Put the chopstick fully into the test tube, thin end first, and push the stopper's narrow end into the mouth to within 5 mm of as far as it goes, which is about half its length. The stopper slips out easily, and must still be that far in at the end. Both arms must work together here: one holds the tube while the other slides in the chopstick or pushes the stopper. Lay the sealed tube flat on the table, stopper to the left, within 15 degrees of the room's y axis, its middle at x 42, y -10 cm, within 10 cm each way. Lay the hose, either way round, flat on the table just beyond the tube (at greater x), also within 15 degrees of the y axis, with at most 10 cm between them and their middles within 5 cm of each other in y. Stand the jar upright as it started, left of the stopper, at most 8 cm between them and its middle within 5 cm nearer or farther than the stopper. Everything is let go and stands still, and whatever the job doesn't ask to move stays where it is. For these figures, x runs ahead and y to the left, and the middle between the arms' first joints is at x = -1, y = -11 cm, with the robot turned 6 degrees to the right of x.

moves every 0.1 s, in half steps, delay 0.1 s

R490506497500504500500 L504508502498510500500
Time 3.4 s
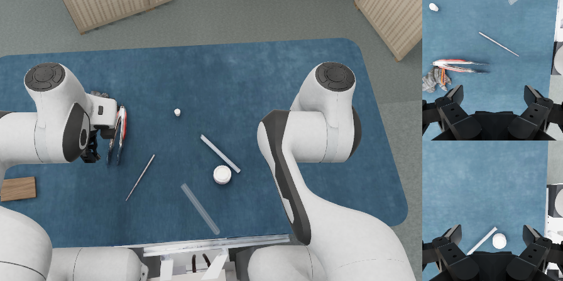C571 R557720329501600501499501400085e555636210 L427721327499600499502499400085e431636209

R478512494498508500500 L508514503498518502500
R461524489498514498500 L513528507494534501494
R445534483496518498500 L519540510492546503494
R430546478494522497493 L521550514490554503492
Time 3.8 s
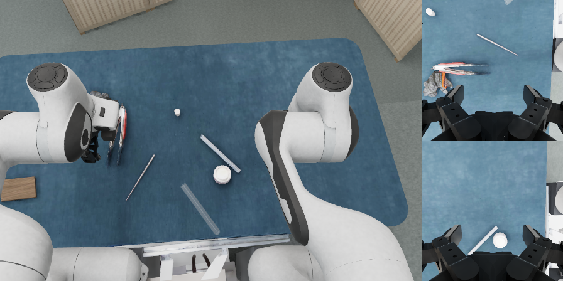C571 R555720329502600500495501400085e554636210 L429722327498600498493498400081e431636210

R422554475494524497493 L521554518490556503500
R418558477496526496492 L520556520488558501493
R416560477496528496500 L518556520488558501500
R416560479496528496495 L518554520488560499493
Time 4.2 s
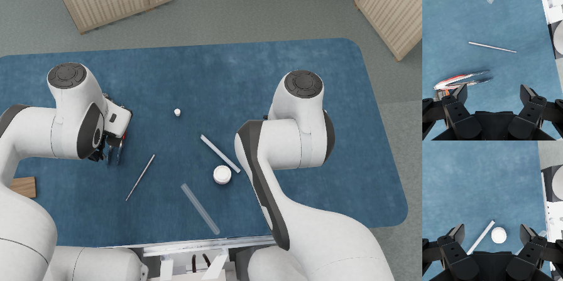C571 R544726325504600498484498401076e553636210 L432728328496600494467493406073e428634215

R418562479496528496500 L518552520488560499500
R418562477496530496495 L518552520488560499493
R420562475494530496500 L518550522488558499500
R420564471494530496495 L518550524488558499493
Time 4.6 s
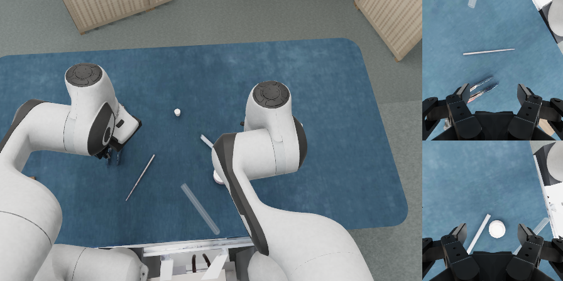C571 R533733322506600495471497404070e551636211 L436735329494599490442488420065e427631223

R422564469494530496500 L518550524486558499500
R425566467494530496494 L518550526486558497493
R425566463494530496500 L518548528486558497500
R427566458494530496494 L518550528486558497493
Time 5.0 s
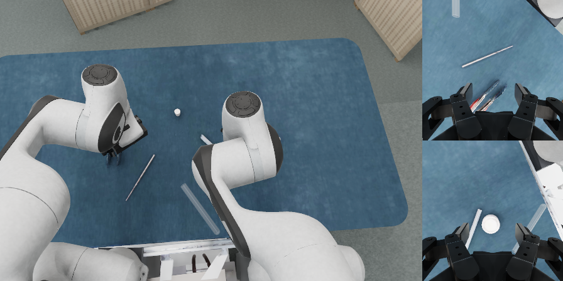C571 R522740317508599492458496410063e550635214 L439741330492599486421485440058e426629231

R430566454496532496500 L518550528486558497500
R434568448497532494495 L520550528484558495493
R441568445497532494500 L520550528484558495500
R445568439497530494494 L520550530484558495493
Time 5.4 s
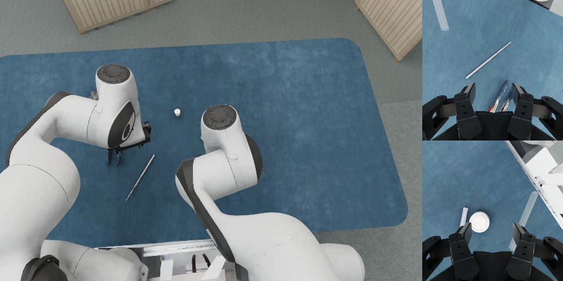C571 R513747311510599489445496417057e548634217 L442748331490598482408485465050e427628239

R449568435497530494500 L520552530484558495500
R452566434497532494494 L520552528485558493493
R454566432497532494500 L520552528485558493500
R456568432497530492495 L520554528483558492493
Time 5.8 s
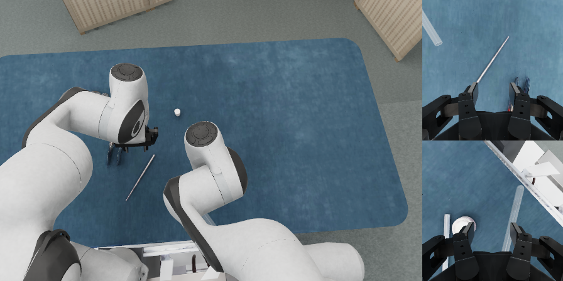C571 R505755302512598486433498426050e546633219 L446754333488597478401487493043e429628249

R458570432497530492500 L520554528483556492500
R463578437497526494500 L522560530483556490493
R471582443496522496500 L522564530483556490500
R481568460496516498500 L516552525487540493500
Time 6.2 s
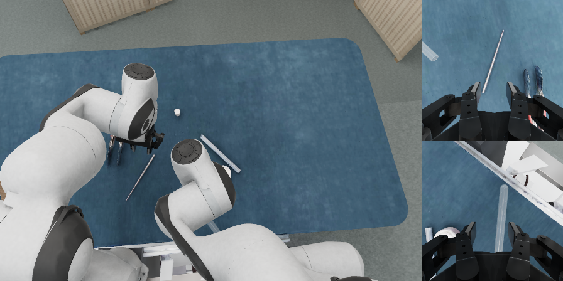C571 R500763294514598484424501435046e545632222 L449760335486596474403491522036e433629257

R488560471496510500500 L514556523489534493500
R494552479496508502500 L514554521491528493500
R495546486496506502500 L514554519491526493500
R497542486498506500500 L515552517493524493500
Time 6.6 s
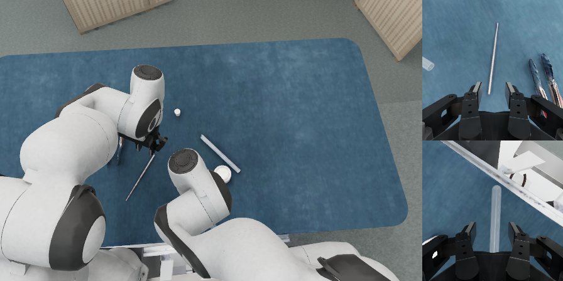C571 R498770290514598483422501438046e543631228 L450767336484595472408496538034e436630265

R499534490e483496535 L515542517494518496500
R501530492 L513536515496512496500
R503526492 L511532513496508498500
R503524494 L511530513498506498500
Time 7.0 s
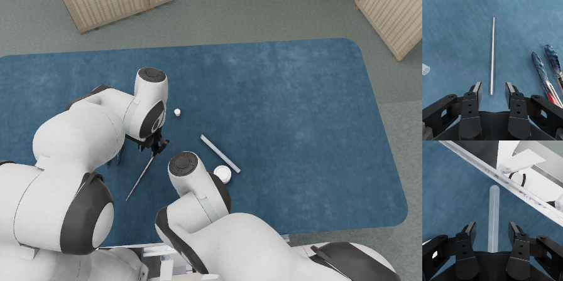C571 R498773289514597483421501438046e541630232 L451772337483594471411498546034e438632270

R503524492 L511530511
R503526492 L511530511
R503526492 L511532511
R503524492 L509526511
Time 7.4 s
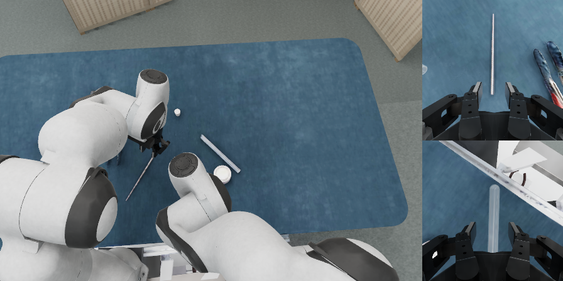C571 R498775289514598483421501439046e541630233 L451775337483594471412499547034e439633273

R503520494 L509520511
R503516494 L509514511
R502514496 L509512511
R502514496 L507510509
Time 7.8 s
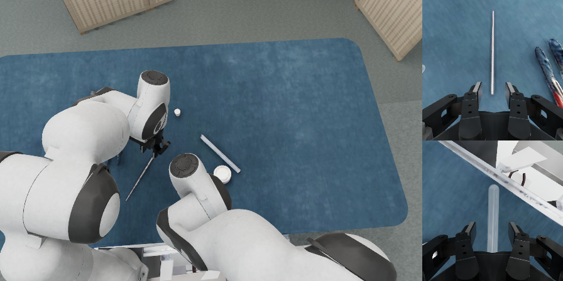C571 R498776289514597482421500439046e540630235 L452776338483594471412499547034e439633274

R502514496 L506508504
R502514496 L504506502
R502514496 L504504502
R502514496 L504504500
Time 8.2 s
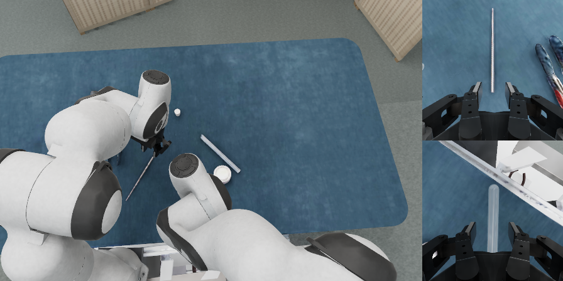C571 R498776289514598483421500439046e540630235 L452777338483594471412499548034e440634275

R503512494
R504508496
R502504498
hold
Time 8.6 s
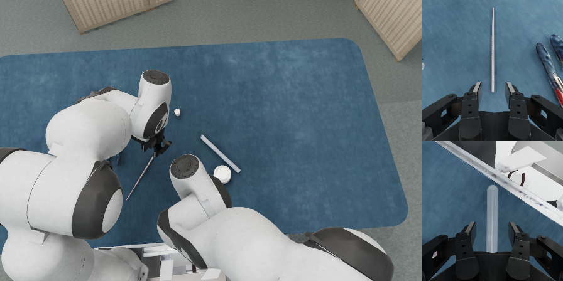C571 R498777288513597482420500440046e540630237 L452778338483594470412499548034e440634276

hold
hold
L500506500
L500512500
L500512500
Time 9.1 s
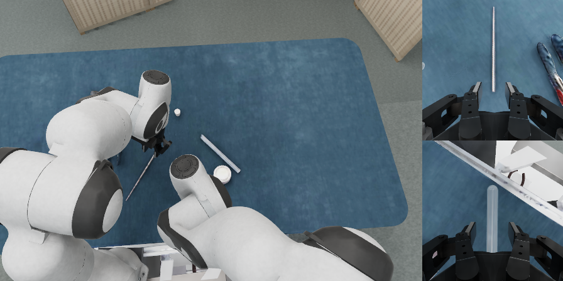C571 R498778288514597482420500440046e540630237 L453778338483594470412499548034e440634276

L498516498
L498518498
L498516498
L498516498
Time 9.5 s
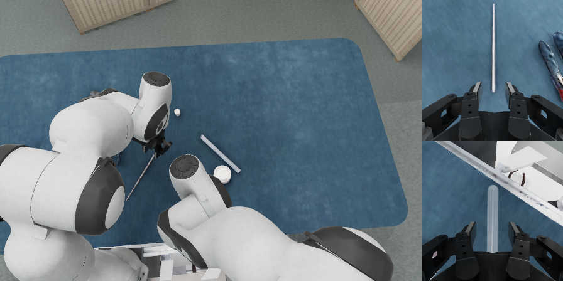C571 R498778288514597482420500440046e540630237 L453780338483594470412499548034e441635278

L498518496
L498514496
L498516496
L498516496
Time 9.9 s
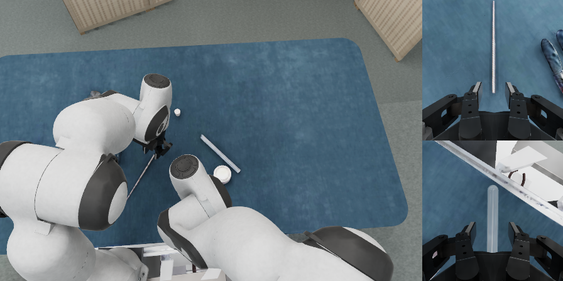C571 R498778288514597482420500440046e540630237 L453782338483594470412499548034e441636279

L498514496
L498516496
L498518496
L498516496
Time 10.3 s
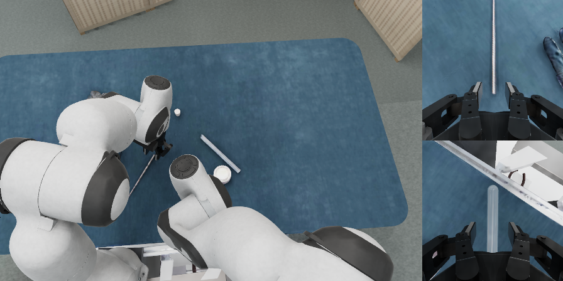C571 R498778288514597482420500440046e540630237 L453785338483594470412499548034e442637281

L498516496
L498516496
L498516496
L498518496
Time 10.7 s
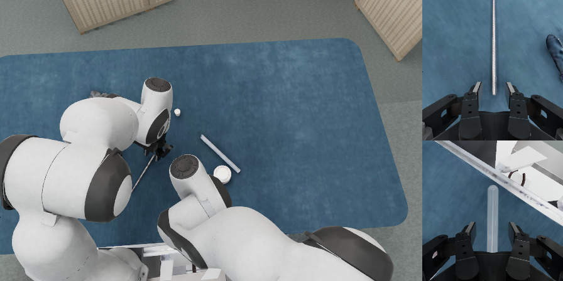C571 R498778288514597482420500440046e540630237 L453787338483594470412499548034e442638282

L498516496
L498514498
L498512498
L498510498
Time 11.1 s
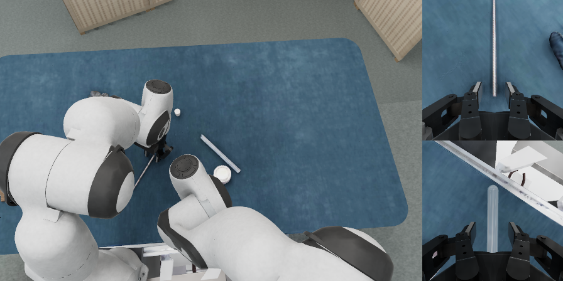C571 R498778288514597482420500440046e540630237 L453789338483594470412500548034e443639284

L498510498
L498510500
L500500500
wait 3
L500500500500500500466
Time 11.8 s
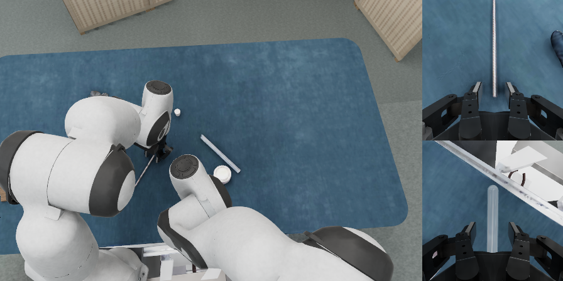C571 R498778288514597482420500440046e540630237 L452790338483594470412500548034e443639285

L500500500500500500466
L500500500500500500469
L498502498500500500478
L498502496500500500488
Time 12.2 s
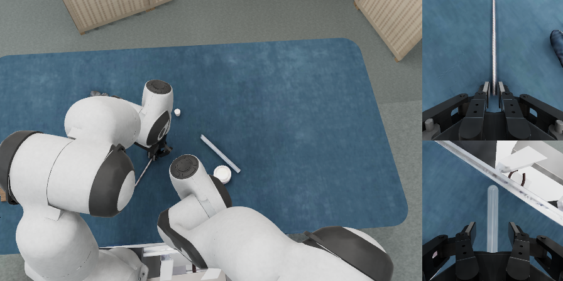C571 R498778288514597482420500440046e540630237 L453790338483594471412500548009e443639285

L498502496500500500494
L498502496500500500494
L498502496500500500494
L496502496
L496502496
L496502496
L496502496
L496502496
L496502496
L496502496
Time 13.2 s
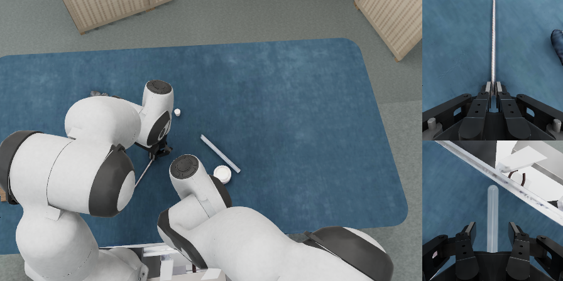C571 R498778288514597482420500440046e540630237 L453790338483594471413500549006e443639285

L496502496
L496502496
L496502496
L496502496
L496502496
R500520500 L496488496
R500538498500502500500 L496472496
R498554496 L492446499500492502494
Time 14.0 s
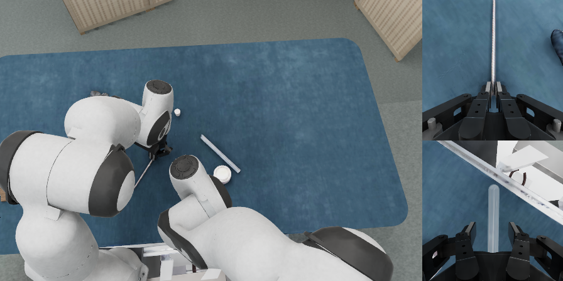C571 R498778289514598484420502440046e539630238 L453790338483594471413500549006e443639284

R495564492494504501500 L490420501501484506494
R489560487492504505500 L484406503503474510494
R483554485489504507500 L482404504505464512494
R481542484489504507500 L480414504507460515494
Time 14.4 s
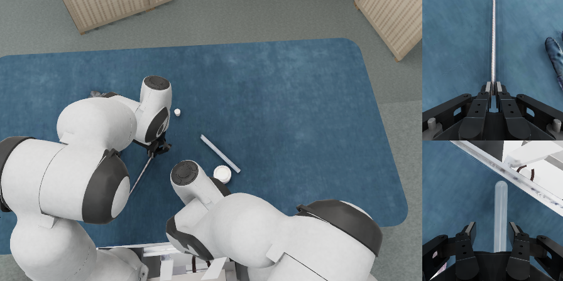C571 R500785290516598487421505439046e538630248 L452784339484594471410498543006e441637281

R481534484490504505500 L476426504507456515494
R483524487492504505500 L474438504505456516494
R483514490492504505500 L472446504505458516494
R484510495494504505500 L476454504503464514494
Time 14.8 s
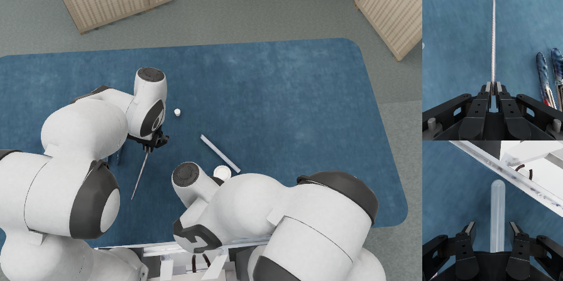C571 R500789289515598485420503440046e539630258 L450776340485595471403491524006e439634275

R488506499494504503500 L478458504503470514494
R488506499494504503460 L482464502501478510494
R488506499494502503460 L486470499499486508494
R488506499494502503460 L488472499499492508494
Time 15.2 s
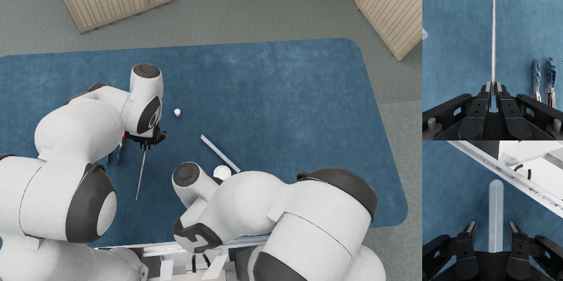C571 R499789288515598484420503440038e539630259 L449773341485595471401488510006e438633273

R488504499494502503466 L488474497497494506494
R488504499494504503475 L488474497497496506494
R490506497494504503479 L488474497497496506494
R490506497494504503479 L488474499497496506494
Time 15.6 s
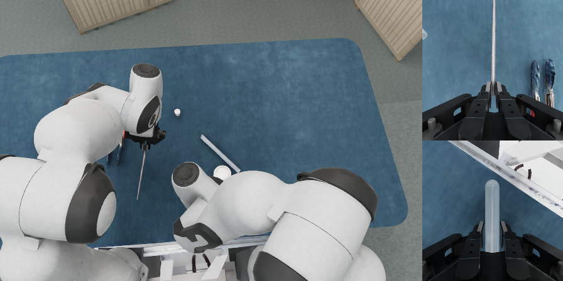C571 R499789288515598484420503440021e539630259 L449773341485595471401487509006e438633273

R490506497494504503479 L490474499497496506494
R490506497494504503490 L490474499497496506494
R490506497494504503490 L490474499497498506494
R490506497494504503490 L490476499497498506494
R492506495494502501490 L490476499497498506494
R494484496 L482470502501486506494
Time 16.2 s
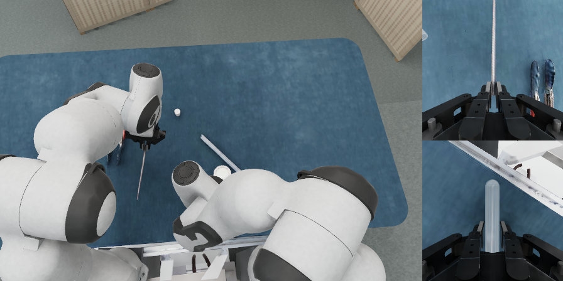C571 R499789289514598484420502440021e539630260 L449773341485595471401487509006e438633273

R494464496 L476464504505476508494
R497438510496494502490 L467458507509466509494
R503416530502484502490 L463454509511462509494
R505408541506480501490 L465454507511462507494
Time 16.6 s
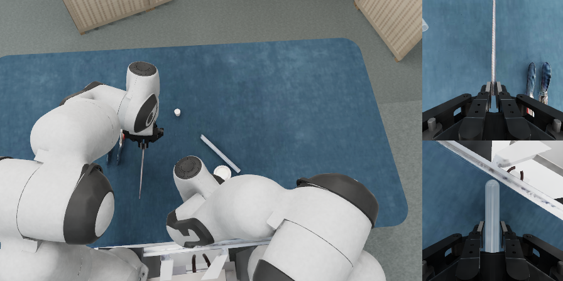C571 R498786288512597479418497442021e539630255 L447772342486595472401485498006e437633272

R507416561508472503490 L465456505511462507494
R508430573507466507490 L468458501512460505494
R508446575503466508490 L470460499512460505494
R509460581499462510490 L470462499512460503494
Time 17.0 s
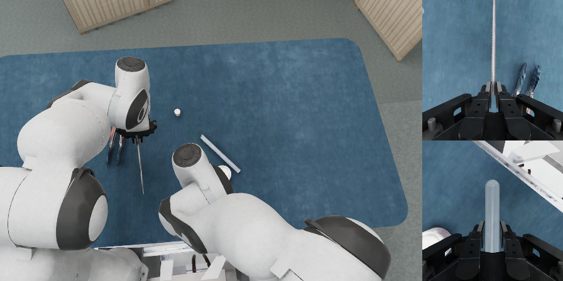C571 R498776298512598485426499433021e538630241 L442768345488596475404483480006e435631269

R511470585499460508490 L472462500512458503494
R509478583497462508490 L474464500512460501494
R503482585495462508490 L476464502512458501494
R499486586495460510490 L476464502514456501494
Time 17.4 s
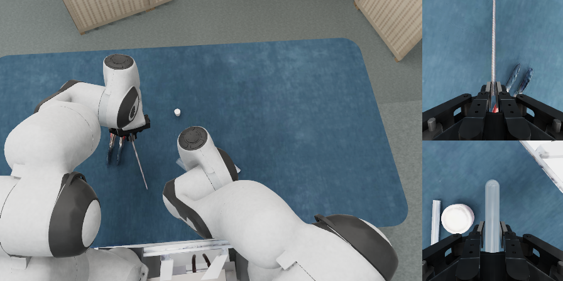C571 R501771311511599490438499421021e539629243 L438765346491597478409483462006e433630266

R495488582495462510490 L478466502512458501494
R495488586497460512490 L478466502512458499494
R494488592497460512490 L476464502512458499494
R494490588499462510490 L478466502510460499494
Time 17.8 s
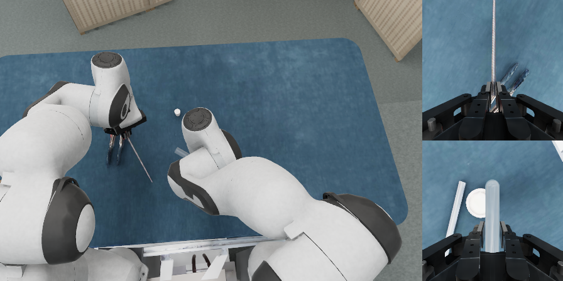C571 R502769323510599492453497412021e541629252 L434762348494598481418484444006e431630263

R494490592499460510490 L476466502510458497494
R494490594499458510490 L478466502510456497494
R492490590499460510490 L478466500510458497494
R494490594501460510490 L478466500510458497494
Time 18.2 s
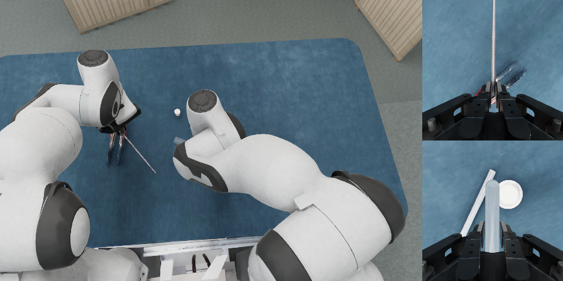C571 R504767336508600494470497405021e544630260 L431759350498599484430487429006e429629261

R494490598501458510490 L478466500510456497494
R494490592501460508490 L480466500508458497494
R494490596501460508490 L478466502508458497494
R494488598501458508490 L478464502508456495494
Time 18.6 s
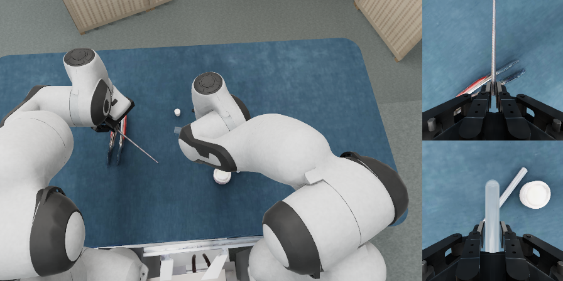C571 R505765349505600498487498401021e547631269 L427756351501599488445491417006e428629258

R492490588501462506490 L480468502508460495494
R493490578499466506490 L476464504508454495494
R494492570500470504490 L473462506509448493494
R494494548498476502490 L471460508507444493494
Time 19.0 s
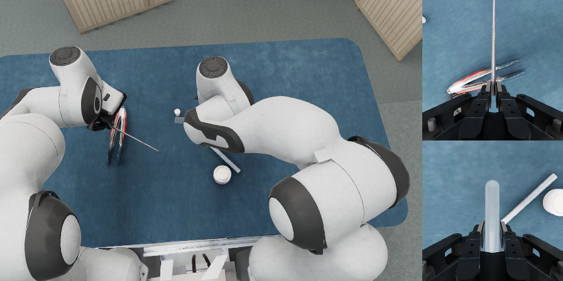C571 R505764361503600501503501400021e550634276 L423753353505600492463494407006e427628256

R493494530498484500490 L469456507507442491494
R493494513496488500490 L475456510507440491494
R494494503496490498490 L483456515507440491494
R496492502496492498490 L505466514505450490494
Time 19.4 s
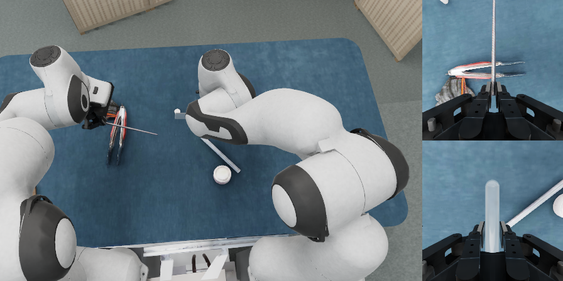C571 R505764366501600501508501400021e552635280 L418749354510599497490498401006e426628253

R496492502498492498490 L523474514503462492494
R496490502498492498490 L533482511503472494494
R496492502498492498490 L537486509500482496494
R496492502498492498490 L536488507500490496494
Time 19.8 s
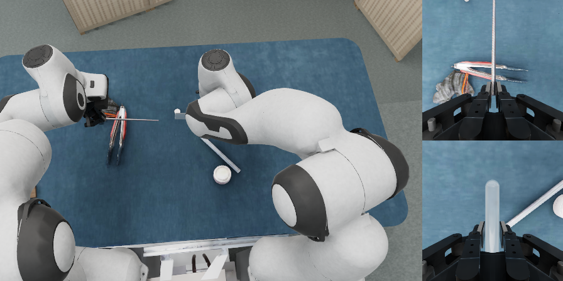C571 R505764366501600501508501400021e552635280 L420747356513599500508499400006e426628252

R496490502498494498490 L534490505500494498494
R496492502498494498490 L530492505
R496490502498494498490 L530494505
R496492502498494498490 L528496504
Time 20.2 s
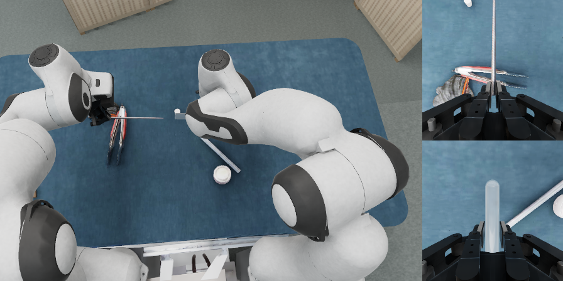C571 R505764366501600501508501400021e552635280 L423747357513599501510499400006e426628252

R496492502498494498490 L522496502
R496492502498494498490 L516496501
R496490502498494498490 L512496501
R496490502498494498490 L510494501
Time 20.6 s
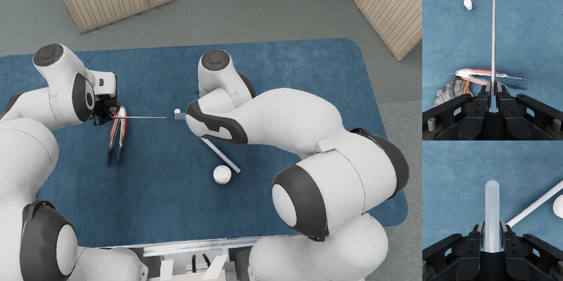C571 R505764366501600501508501400021e552635280 L425747357513599501510499400006e427628252

R496492502498494498490 L510494501
R496492500498494498490 L510494501
R496492500498494498490 L508494501
R496492500498494498490 L508494501
